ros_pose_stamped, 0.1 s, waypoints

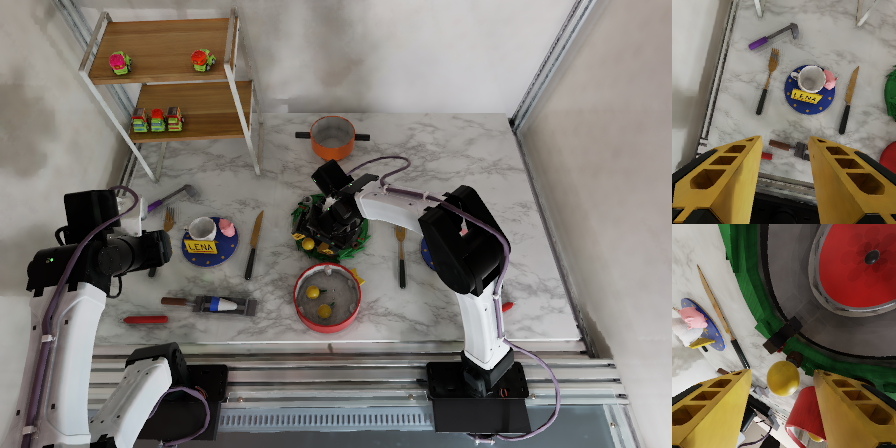R 307 43 48, -5 53 -85, -25 -83 -50, 57. L 219 343 198, 53 10 -84, 18 -98 0, 41. Camera -109 -6 850, 50 -1 -86, -1 -100 1
right_pose: {position: {x: 0.3070, y: 0.0428, z: 0.0477}, orientation: {x: -0.954, y: 0.116, z: 0.059, w: 0.271}}
right_gripper: {position: 0.0569}
left_pose: {position: {x: 0.2189, y: 0.3426, z: 0.1978}, orientation: {x: -0.955, y: -0.087, z: -0.281, w: 0.025}}
left_gripper: {position: 0.0410}

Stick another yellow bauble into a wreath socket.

right_pose: {position: {x: 0.3116, y: 0.0229, z: 0.0877}, orientation: {x: -0.954, y: 0.116, z: 0.056, w: 0.272}}
right_gripper: {position: 0.0580}
left_pose: {position: {x: 0.2190, y: 0.3424, z: 0.1976}, orientation: {x: -0.954, y: -0.085, z: -0.287, w: 0.025}}
left_gripper: {position: 0.0418}
